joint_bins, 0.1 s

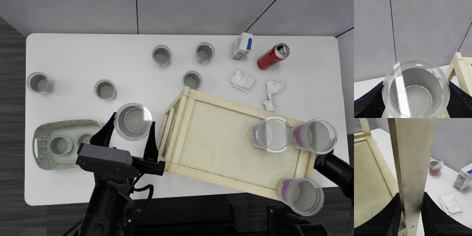R joints -1 69 -43 75 42 -96, 321 -168 274, 63 65 -42, 72 -69 0, 21. L joints -16 65 -84 1 48 1, 335 215 459, 86 -24 -45, -25 -97 5, 64. Camera 307 189 935, 8 -11 -99, -2 -99 11

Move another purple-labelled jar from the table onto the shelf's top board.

128 128 128 128 128 128 41 113 132 115 130 140 129 134
